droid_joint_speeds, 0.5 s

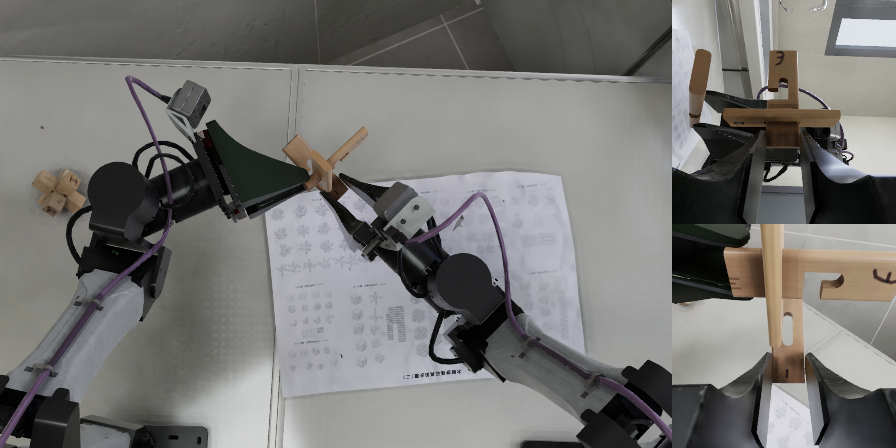R joints 46 101 41 63 -2 0, 333 48 169, 66 75 4, 75 -66 -1, 27. L joints -10 89 39 49 54 -91, 332 94 233, 45 -89 -1, 3 0 100, 27. Camera 146 42 1028, 17 1 -99, 4 -100 0

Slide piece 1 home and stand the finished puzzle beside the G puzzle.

[0.02, -0.07, -0.04, 0.00, 0.00, -0.01, 1.00, 0.03, 0.01, 0.01, 0.00, 0.01, 0.00, 1.00]
